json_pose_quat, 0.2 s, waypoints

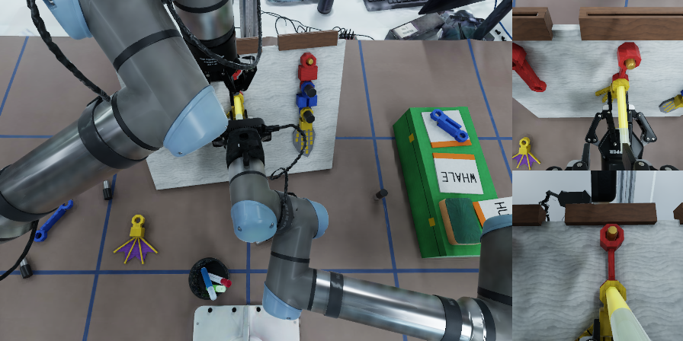R 561 15 196, 92 11 -38, 12 -99 0, 30. L 515 43 335, -4 0 -100, 12 -99 0, 39. Camera 199 -14 797, 34 -2 -94, -1 -100 2
{"right": {"position": [0.561, 0.015, 0.196], "rotation": [0.034, -0.829, -0.048, -0.556], "gripper": 0.030}, "left": {"position": [0.515, 0.043, 0.335], "rotation": [0.000, 0.998, 0.063, -0.019], "gripper": 0.039}}

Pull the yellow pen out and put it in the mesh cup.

{"right": {"rotation": [0.033, -0.829, -0.047, -0.556], "gripper": 0.014}, "left": {"position": [0.513, 0.003, 0.322], "rotation": [0.002, 0.998, 0.067, -0.016]}}
